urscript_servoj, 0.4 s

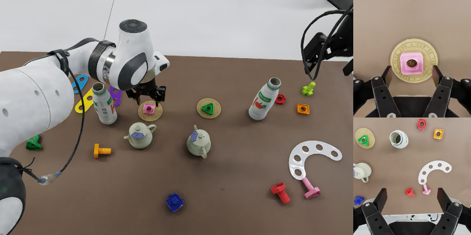R joints 4 -2 2 -96 -1 95 9, 548 -343 351, 2 -1 -100, -4 -100 1, 88. L joints -25 34 -4 -88 2 121 -20, 643 124 52, 0 0 -100, -9 -100 0, 68. Camera 167 0 762, 51 2 -86, 4 -100 0
servoj([0.0633, -0.0384, 0.0317, -1.6771, -0.0159, 1.6618, 0.1605]) # right
rq_move(0) # right
servoj([-0.4322, 0.5956, -0.0686, -1.5283, 0.0421, 2.1193, -0.3532]) # left
rq_move(58) # left

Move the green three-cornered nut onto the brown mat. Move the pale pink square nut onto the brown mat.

servoj([0.1450, 0.1418, 0.1057, -1.7011, -0.0332, 1.8594, 0.3279]) # right
rq_move(57) # right
rq_move(56) # left
